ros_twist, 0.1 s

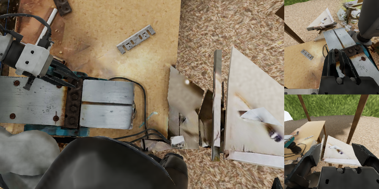R 167 -275 231, 88 40 -26, 40 -91 -4, 80. L 153 194 178, 7 -87 -49, -100 -7 -1, 11. Camera 108 10 761, 14 7 -99, 45 -89 0

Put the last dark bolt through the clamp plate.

right_twist: {linear: {x: 0.000, y: 0.000, z: 0.000}, angular: {x: 0.00, y: 0.00, z: 0.00}}
right_gripper: {position: 0.080}
left_twist: {linear: {x: 0.000, y: 0.000, z: 0.000}, angular: {x: 0.00, y: 0.00, z: 0.00}}
left_gripper: {position: 0.000}
